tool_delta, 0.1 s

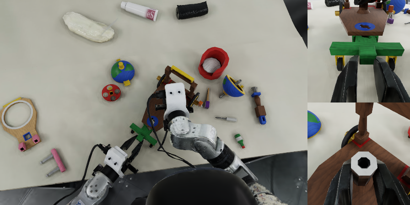R 47 610 270, -11 51 85, 99 -1 13, 20. L -45 645 139, 60 12 79, 80 0 -61, 18. Camera 686, 0 93 37, 100 0 0

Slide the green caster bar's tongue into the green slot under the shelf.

R500500500500500500480 L501500501499501498482
